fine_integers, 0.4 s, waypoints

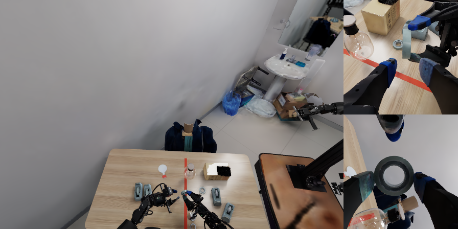R 276 8 198, 60 77 21, 17 -39 91, 47. L 264 57 219, 38 -84 -38, -91 -41 0, 29. Camera -69 66 1278, 68 4 -73, 6 -100 -1
27643,765,19780,9256,15937,22665,4691,26352,5663,21870,18522,-11954,12367,2870

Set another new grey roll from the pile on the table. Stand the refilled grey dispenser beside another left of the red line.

27641,777,19805,9253,15929,22657,355,27255,3729,20855,18565,-11966,12363,2756
